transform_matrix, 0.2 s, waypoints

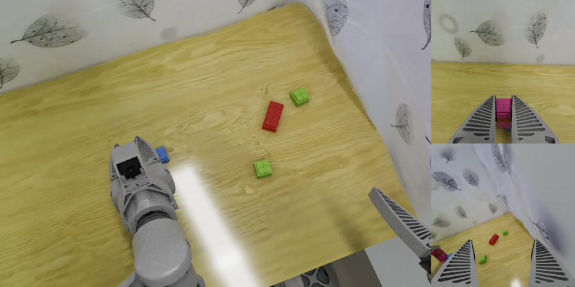R 291 -253 220, 92 1 -39, -13 -94 -32, 119. L 542 154 105, 79 9 -61, 11 -99 0, 31. Camera 234 78 831, 34 -11 -93, -30 -95 0
right matrix: 0.370 -0.128 0.920 0.291 -0.347 -0.938 0.009 -0.253 0.862 -0.322 -0.392 0.220; gripper: 0.119
left matrix: 0.601 0.115 0.791 0.542 0.067 -0.993 0.094 0.154 0.796 -0.004 -0.605 0.105; gripper: 0.031

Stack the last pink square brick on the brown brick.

left matrix: 0.603 0.113 0.789 0.541 0.064 -0.994 0.093 0.155 0.795 -0.005 -0.607 0.102; gripper: 0.000
